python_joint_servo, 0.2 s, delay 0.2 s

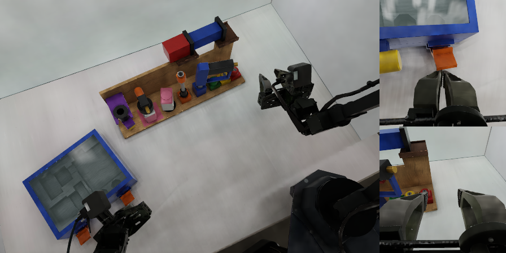R joints -17 16 65 -2 -61 2, 377 -385 141, 91 -23 -35, -26 -97 -3, 43. L joints -28 15 64 2 -18 -36, 266 149 38, 43 -23 -87, 2 -96 27, 0. Camera 153 15 763, 31 -17 -94, -51 -86 -1
right.servo_j([-0.293, 0.271, 1.130, -0.030, -1.067, 0.037])
right.gripper.move(0.043)
left.servo_j([-0.497, 0.253, 1.110, 0.038, -0.315, -0.633])
left.gripper.move(0.000)

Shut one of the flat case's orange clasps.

left.servo_j([-0.469, 0.201, 1.052, 0.026, -0.233, -0.603])
